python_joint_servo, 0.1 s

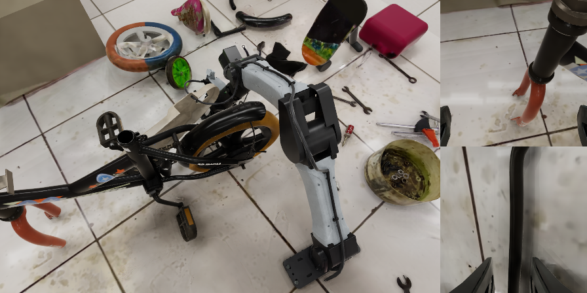R joints -2 140 113 -52 -37 3, 508 -134 22, 16 60 -78, 3 -80 -60, 29. L joints 52 69 76 -52 41 34, 276 389 304, 84 0 -54, 0 -100 0, 98. Camera 112 17 702, 37 -19 -91, -45 -89 0
right.servo_j([-0.027, 2.440, 1.966, -0.912, -0.650, 0.060])
right.gripper.move(0.029)
left.servo_j([0.900, 1.210, 1.323, -0.916, 0.719, 0.593])
left.gripper.move(0.098)

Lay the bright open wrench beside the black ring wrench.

right.servo_j([-0.103, 2.389, 1.985, -0.998, -0.662, -0.024])
right.gripper.move(0.034)
